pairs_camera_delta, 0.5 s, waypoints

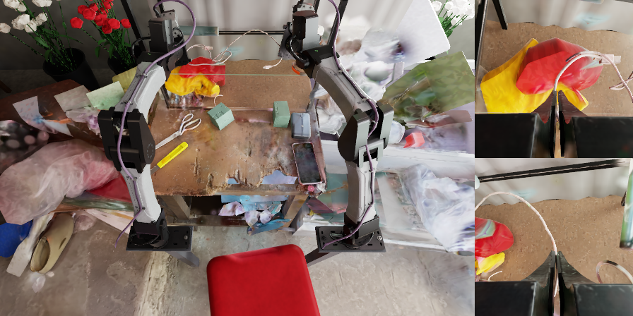R 156 -387 876, -15 -63 76, 97 4 22, 2. L -184 -364 896, 11 -58 81, 98 -9 -20, 2. Camera 855, -2 -48 -88

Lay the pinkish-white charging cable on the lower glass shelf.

R: position x=+3 y=-51 z=+31 rotation rx=+8.1 ry=+0.1 rz=-0.3 grip=-2 | L: position x=+0 y=-72 z=+17 rotation rx=+4.4 ry=+0.8 rz=-1.0 grip=-2
